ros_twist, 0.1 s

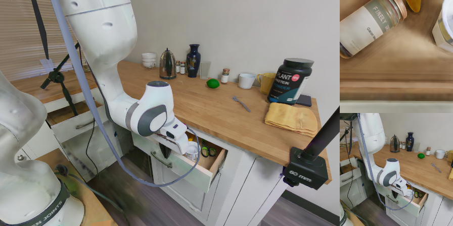R 383 -99 -105, 7 -1 -100, 1 -100 1, 0. Camera 72 -375 376, 66 54 -53, 63 -78 -1

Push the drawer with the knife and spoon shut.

twist: {linear: {x: 0.163, y: 0.002, z: -0.002}, angular: {x: 0.00, y: -0.41, z: -0.01}}
gripper: {position: 0.000}
